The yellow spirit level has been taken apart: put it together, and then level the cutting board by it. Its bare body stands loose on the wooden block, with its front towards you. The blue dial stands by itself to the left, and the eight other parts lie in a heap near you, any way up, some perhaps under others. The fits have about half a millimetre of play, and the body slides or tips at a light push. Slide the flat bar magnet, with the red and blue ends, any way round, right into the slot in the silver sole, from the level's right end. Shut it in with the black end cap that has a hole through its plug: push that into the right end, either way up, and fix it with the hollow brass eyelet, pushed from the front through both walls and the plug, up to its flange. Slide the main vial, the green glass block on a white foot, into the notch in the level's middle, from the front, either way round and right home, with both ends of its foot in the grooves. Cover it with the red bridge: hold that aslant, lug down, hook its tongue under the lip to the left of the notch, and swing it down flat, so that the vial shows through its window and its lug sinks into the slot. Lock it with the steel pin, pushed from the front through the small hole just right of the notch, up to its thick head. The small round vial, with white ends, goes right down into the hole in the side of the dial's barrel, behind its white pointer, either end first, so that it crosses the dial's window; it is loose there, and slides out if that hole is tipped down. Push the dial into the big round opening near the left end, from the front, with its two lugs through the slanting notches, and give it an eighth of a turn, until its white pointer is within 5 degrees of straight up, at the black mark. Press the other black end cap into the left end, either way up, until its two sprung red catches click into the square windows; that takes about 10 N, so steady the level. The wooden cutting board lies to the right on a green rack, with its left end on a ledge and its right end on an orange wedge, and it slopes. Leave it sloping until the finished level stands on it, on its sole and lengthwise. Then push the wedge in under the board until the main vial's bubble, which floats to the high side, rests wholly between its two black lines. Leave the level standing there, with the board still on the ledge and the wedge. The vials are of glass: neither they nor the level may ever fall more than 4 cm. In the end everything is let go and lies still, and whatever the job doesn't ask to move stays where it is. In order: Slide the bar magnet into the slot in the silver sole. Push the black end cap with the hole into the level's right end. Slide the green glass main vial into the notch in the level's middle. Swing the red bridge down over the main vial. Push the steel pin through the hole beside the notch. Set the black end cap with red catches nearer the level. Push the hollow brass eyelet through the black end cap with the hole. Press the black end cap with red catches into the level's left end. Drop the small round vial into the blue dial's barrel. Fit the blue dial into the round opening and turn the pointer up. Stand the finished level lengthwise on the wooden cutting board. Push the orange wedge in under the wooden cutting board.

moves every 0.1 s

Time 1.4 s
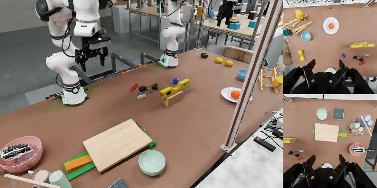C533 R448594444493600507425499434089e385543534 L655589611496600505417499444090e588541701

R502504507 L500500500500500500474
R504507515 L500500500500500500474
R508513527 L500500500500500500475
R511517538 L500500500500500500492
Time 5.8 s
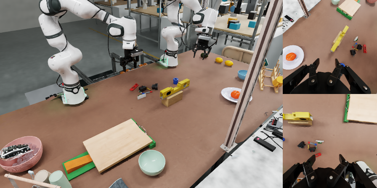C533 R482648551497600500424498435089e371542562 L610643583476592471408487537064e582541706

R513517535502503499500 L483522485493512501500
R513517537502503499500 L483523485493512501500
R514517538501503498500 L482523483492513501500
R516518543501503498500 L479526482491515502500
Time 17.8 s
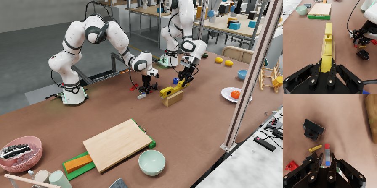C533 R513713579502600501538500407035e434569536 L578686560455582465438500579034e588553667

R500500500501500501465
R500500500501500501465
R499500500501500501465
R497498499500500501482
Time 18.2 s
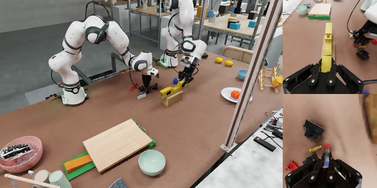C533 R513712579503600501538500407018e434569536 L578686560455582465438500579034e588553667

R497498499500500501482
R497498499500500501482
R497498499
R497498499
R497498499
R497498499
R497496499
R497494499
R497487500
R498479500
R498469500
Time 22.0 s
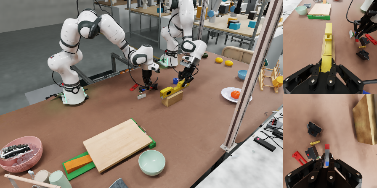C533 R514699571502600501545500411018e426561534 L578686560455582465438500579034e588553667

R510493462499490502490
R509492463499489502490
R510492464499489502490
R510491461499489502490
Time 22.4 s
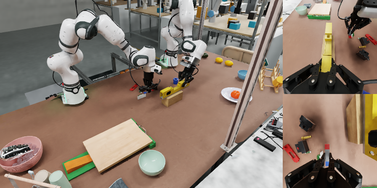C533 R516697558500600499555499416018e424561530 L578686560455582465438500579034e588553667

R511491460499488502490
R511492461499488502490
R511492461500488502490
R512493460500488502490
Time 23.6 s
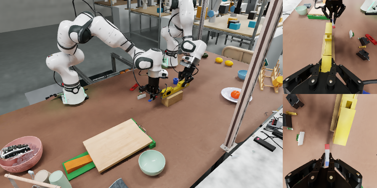C533 R522690524497600497578501438018e422563520 L577686560455582465438500579034e588553667

R512502482498494501490
R510503484498496501490
R511504488498497501490
R512506491498497501490
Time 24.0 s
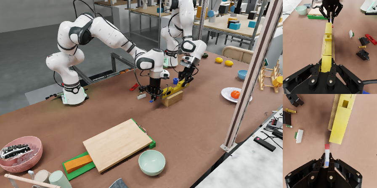C533 R524690521496600498581502441018e422564518 L577686560455582465438500579034e588553667

R513507493498497501490
R512507494497498500490
R512507497497498500490
R512507499497499500490
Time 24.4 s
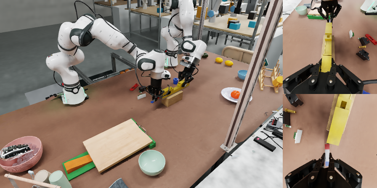C533 R526691521497600499581502442018e424566517 L577686560455582465438500579034e588553667

R511506498496499500490
R509505496496499501490
R507505495496499501490
R506505494496500501490
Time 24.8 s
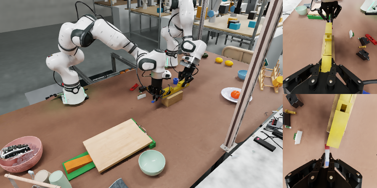C533 R527691522496600499582502443018e425567517 L577686560455582465438500579034e588553667

R506505493496500500490
R506505493496500500490
R505504495497500500490
R504503498
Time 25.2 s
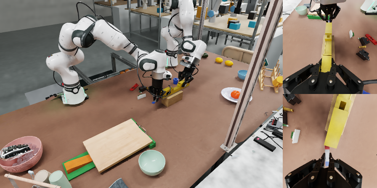C533 R528692521496600496583501444018e426568517 L577686560455582465438500579034e588553667

R502501500
hold
hold
hold
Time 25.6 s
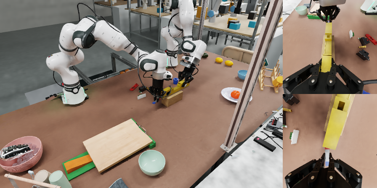C533 R528692521496600495582501443018e426569517 L577686560455582465438500579034e588553667

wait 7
R499499500
R500499500
R502498502
R503498503
R505498504
R507497506
R507498506
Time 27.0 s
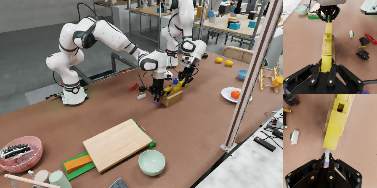C533 R529692521496600495582500443018e427569518 L577686560455582465438500579034e588553667

R507498505
R506500504
R505501503
R505500502
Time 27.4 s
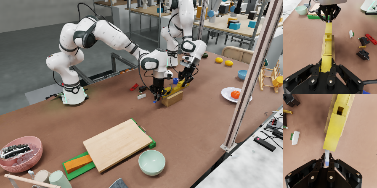C533 R530691522496600495582500443018e427569518 L577686560455582465438500579034e588553667

R504499502
R504498502
R504497502
R504497502
R504497502
R505498501
R506498500501501500490
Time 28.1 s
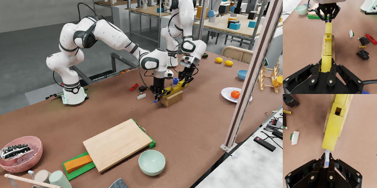C533 R530690521496600494582500443018e427569518 L577686560455582465438500579034e588553667

R506499499
R507500499
R506501499
R506503500501501501490
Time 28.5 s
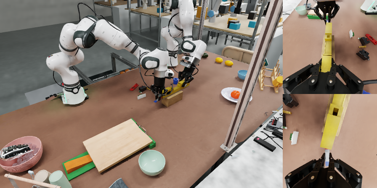C533 R531689520497600494582499442018e427569518 L577686560455582465438500579034e588553667

R505504501
R505504502
R505505503
R505505503
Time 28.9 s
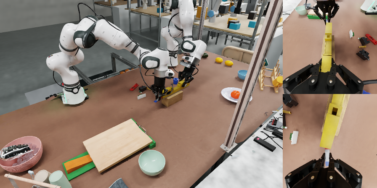C533 R531689520496600494582500442018e427569518 L577686560455582465438500579034e588553667

R504505503
R503504502
R502502502
hold
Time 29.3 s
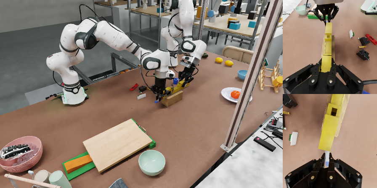C533 R532690520495600495581501442018e428570518 L578686560455582465438500579034e588553667

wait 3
R499499500
hold
R496499498
R494499497
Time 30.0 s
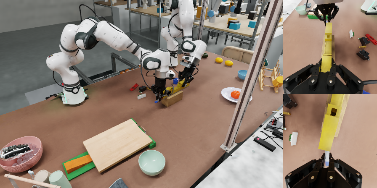C533 R532690520495600495581501442018e428570518 L578686560455582465438500579034e588553667

R493499495
R491499494
R491499494
R491499494
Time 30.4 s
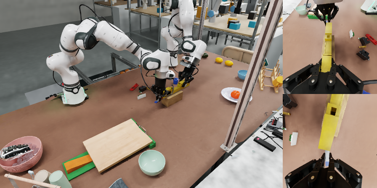C533 R532690520495600496581501441018e428570517 L578686560455582465438500579034e588553667

R491499495
R491500495
R491502496
R492504497499497500490
R495503500499497499490
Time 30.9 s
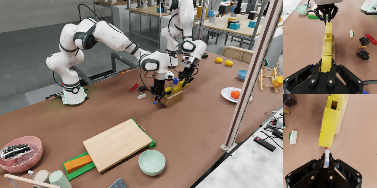C533 R530692519495600496580502441018e427570517 L578686560455582465438500578034e588553667

R498501503499497499490
R500500503499497499490
R500499503499497499490
R499499503499497499490
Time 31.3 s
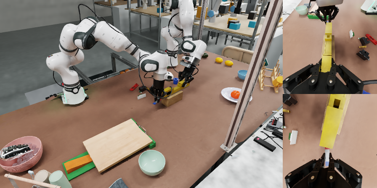C533 R529693519495600496581502441018e427570517 L578686560455582465438500578034e588553667

R498499504
R498499504
R498498503
R499497502
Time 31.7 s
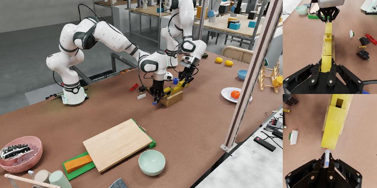C533 R529694520496600497581502442018e427570517 L578686560455582465438500578034e588553667

R500497502
R500496501
R501496501
R501497501
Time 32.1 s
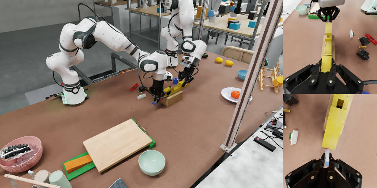C533 R529693520496600496581501442018e427569517 L578686560455582465438500579034e588553667

R501498501
hold
hold
hold
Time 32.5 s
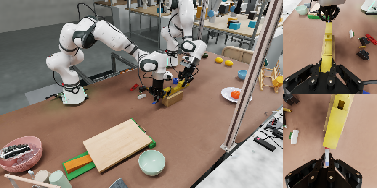C533 R529693520496600496582501443018e426569517 L578686560455582465438500579034e588553667

hold
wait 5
R502500501
R504500502
R506500503
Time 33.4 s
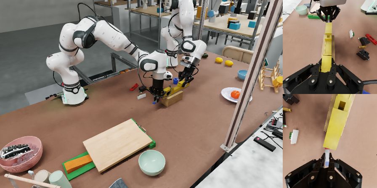C533 R529693521496600495583500444018e427569518 L578686560455582465438500579034e588553667

R507500504
R508500505
R508500503
R507501502
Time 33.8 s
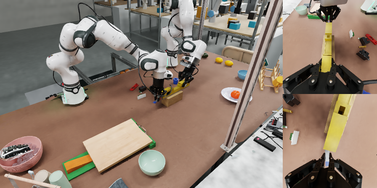C533 R530692522497600495583500444018e427569518 L578687560455582465438500579034e588553667

R506501501
R506501500
R505499500
R505498500
R506497499
R506496499
R507496497500503501490
R508497496500503501490
R509497496500503501490
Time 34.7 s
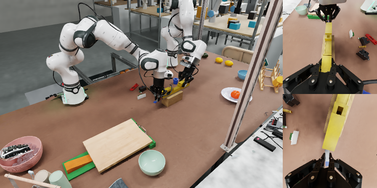C533 R530691521497600495583499444018e427569518 L578687560455582465438500579034e588553667

R509499496500503501490
R508501497500503501490
R507503498501503501490
R505504498501503502490
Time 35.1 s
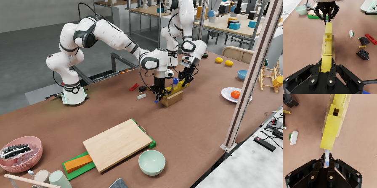C533 R532690521498600494582499443018e427569518 L578687560455582465438500579034e588553667

R504505498501503502490
R504505499501503502490
R503505499501503502490
R503505499501503502490
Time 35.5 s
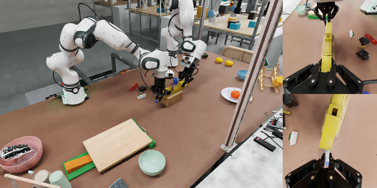C533 R532690520497600494582499443018e427569518 L578687560455582465438500579034e588553667

R503505500
R503504500
R503502500
R503502500
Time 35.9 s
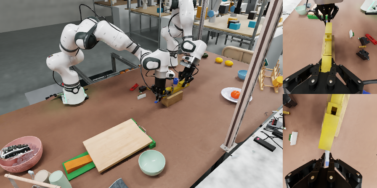C533 R532691520495600494581501442018e428570518 L578687560455582465438500579034e588553667

R503503500
R502502500
R502502500
R502501500
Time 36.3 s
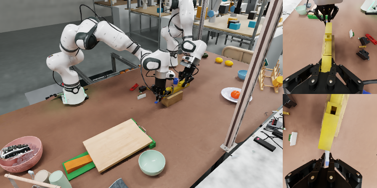C533 R532691520495600495581501441018e429571518 L578687560455582465438500579034e588553667

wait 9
R501500500
R500500499
R498500498
R495500496
R494500495
R492499494500500500490
R492499495
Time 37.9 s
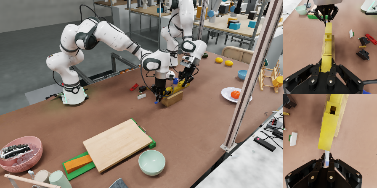C533 R532691520495600496580501440018e429571518 L578687560455582465438500579034e588553667

R492499495
R492500495498498501490
R492501496498498501490
R492502496497497501490
R492504497496496502490
R491504497495496502490
R491504498495496502490
R491504499496496501490
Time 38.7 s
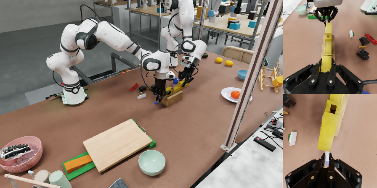C533 R532692520495600495581501441018e429571518 L578686560455582465438500579034e588553667

R490504501496496501490
R490504501497497501490
R489505502497497501490
R490504502497497501490
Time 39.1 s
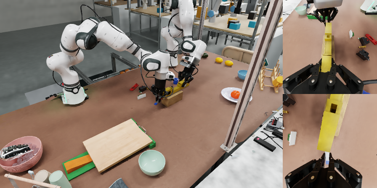C533 R532693520494600494581501441018e429571518 L577686560455582465439500579034e588553667

R490504502497497501490
R491503502497497501490
R491503502497497501490
R491503502497497501490
R491503502497497501490
R491502502497498501490
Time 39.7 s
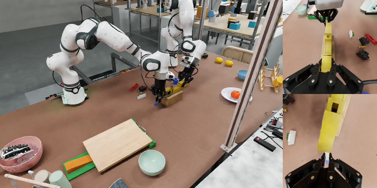C533 R531693520495600493582500443018e429571518 L577686560455582465439500579034e588553667

R491501502
R493499502
R497496501
R502492498
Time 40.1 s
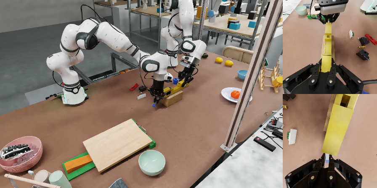C533 R528696521493599492582502443018e429571519 L577686560455582465439500579034e588553667

R504490497
R503491497
R502494498
R500497499
